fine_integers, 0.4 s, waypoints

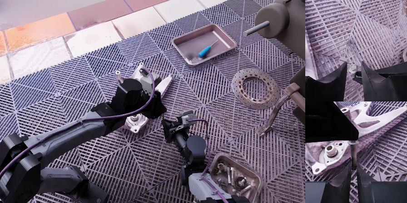R 361 87 110, 55 83 -10, 79 -56 -26, 8. L 387 115 158, 79 -41 -46, -24 -89 39, 23. Camera 76 -23 804, 43 25 -87, 50 -86 0
36070,8682,11009,-17608,-6577,-13867,837,38705,11473,15815,23393,-310,12724,2302

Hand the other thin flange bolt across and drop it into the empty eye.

36087,8692,11521,-17540,-6507,-14034,0,38824,11396,15634,23429,-374,12636,2306
